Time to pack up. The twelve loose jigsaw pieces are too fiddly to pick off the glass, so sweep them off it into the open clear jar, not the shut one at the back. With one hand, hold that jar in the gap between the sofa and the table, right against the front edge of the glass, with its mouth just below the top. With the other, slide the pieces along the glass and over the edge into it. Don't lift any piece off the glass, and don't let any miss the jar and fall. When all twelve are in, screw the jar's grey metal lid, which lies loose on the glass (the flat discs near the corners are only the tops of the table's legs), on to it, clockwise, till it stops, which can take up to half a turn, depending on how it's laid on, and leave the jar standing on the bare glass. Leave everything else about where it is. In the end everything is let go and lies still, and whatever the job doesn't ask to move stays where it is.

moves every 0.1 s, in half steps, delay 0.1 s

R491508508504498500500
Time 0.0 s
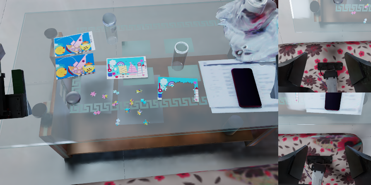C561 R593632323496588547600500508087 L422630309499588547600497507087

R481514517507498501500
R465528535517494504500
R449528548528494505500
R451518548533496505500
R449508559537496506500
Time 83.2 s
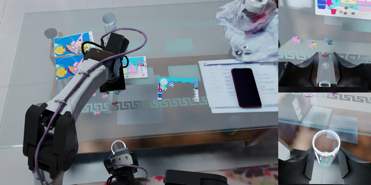C561 R480709309475514596597497526051 L475689357494593536599501514032

L502544490490504498500
L503544488489504496500
L503542488489504496500
L502540488490504498500
L499528494493502499500
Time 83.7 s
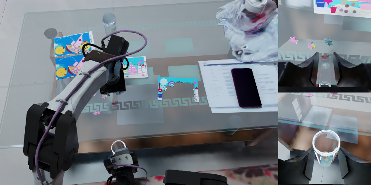C561 R480709309475514596597497526051 L475692356495594535599501513032

L499512498
hold
L498496501
L498496501
L498496501
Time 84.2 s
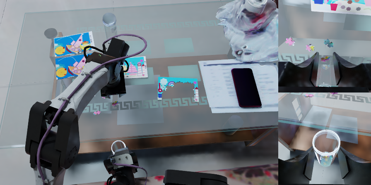C561 R480709309475514596597497526051 L475695356496594532599500512032

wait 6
L499504498500500500477
L499510498500500500477
L498516496500500500486
L498520496
L498520496
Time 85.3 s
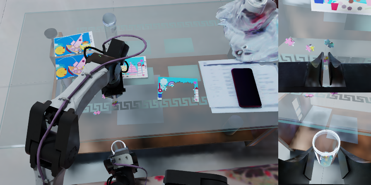C561 R480709309475514596597497526051 L475696355495595532599501512009

L500514500
L502514495
L502518490
L503518481
L503518472
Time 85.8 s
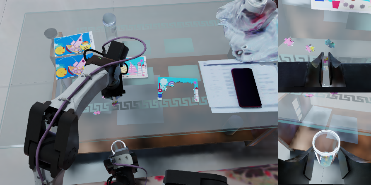C561 R480709309475514596597497526051 L475697355496594533599500512009

L505518461
L507518451
L506518443492500501500
L505518432488498503500
L506518423486498504500
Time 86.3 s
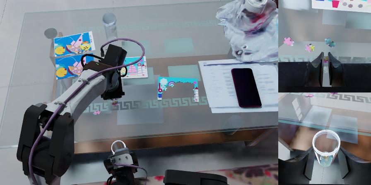C561 R480709309475514596597497526051 L475697354498592539599497512009

L507518421485498505500
L507518421485498505500
L507518421485498505500
L506516419485498505500
L506516419485498505500
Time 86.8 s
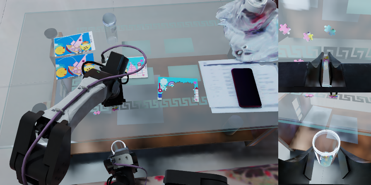C561 R480709309475514596597497526051 L476697347498592539599498512009

L506516419485498505500
L504516420485498505500
L504514420486498504500
L504514420486498504500
L504514420486498504500
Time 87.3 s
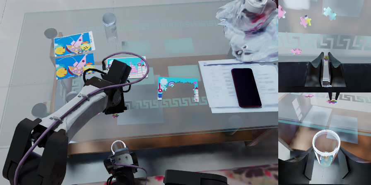C561 R480709309475514596597497526051 L477697340497592538599498512009

L502514420486498504500
L502514420486498504500
L502514420486500504500
L502514420485500505500
L502514420485498505500
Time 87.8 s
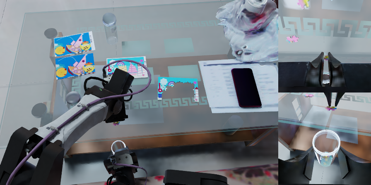C561 R480709309475514596597497526051 L478697333497592538599498512009

L501514421485498505500
L499514418485498505500
L499514418485498505500
L498514416485500505500
L498514416485500505500
